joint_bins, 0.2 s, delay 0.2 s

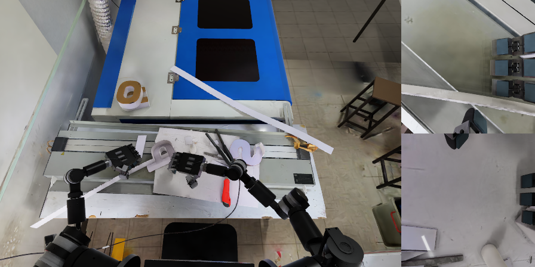R joints 145 -76 -140 -58 77 37 -45, 409 69 62, -10 -29 -95, -82 -52 24, 114, tips -111 -42 144, -160 -171 130, -135 -194 129, -110 -214 121. L joints -72 -50 -135 99 -85 -72 -116, 442 414 26, -31 33 -89, 93 -8 -36, 40, tips -112 66 130, -108 112 131, -83 130 130, -60 148 123. Camera 34 2 1273, 47 1 -88, 3 -100 1

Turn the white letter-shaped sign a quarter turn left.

128 129 130 122 122 131 135 255 128 128 128 128 128 128 128 128 128 128 128 128 131 121 121 141 135 133 118 115 128 127 129 127 129 128 126 130 128 127 129 128
